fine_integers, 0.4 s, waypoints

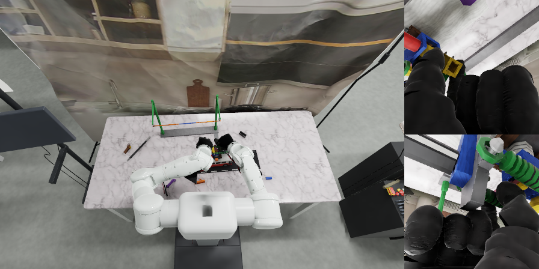R 472 -80 163, -4 51 -86, -99 -11 -2, 18, tips 6 -148 195, -5 -161 185, -12 -132 120, 20 -127 119, 24 -145 107. L 439 -8 184, 3 -19 -98, 99 15 0, 16, tips -7 144 206, -4 163 190, -15 134 118, 3 130 110, 11 131 104. Camera -185 2 1382, 52 1 -85, -2 -100 -2
47191,-7990,16258,-20272,18039,5393,1829,575,-14802,19496,-517,-16099,18505,-1169,-13214,12020,1997,-12710,11929,2408,-14456,10715,43876,-806,18411,19418,22706,-1974,1600,-729,14377,20599,-358,16272,19024,-1476,13439,11800,337,13016,10956,1107,13126,10427

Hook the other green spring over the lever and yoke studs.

47201,-7873,16354,-20237,18041,5406,2219,575,-14802,19496,-517,-16099,18505,-1170,-13214,12020,2003,-12712,11940,2408,-14456,10715,43865,-773,18444,19336,22673,-2045,1178,-767,14430,20579,-368,16293,19037,-1477,13440,11799,328,13018,10946,1106,13126,10426
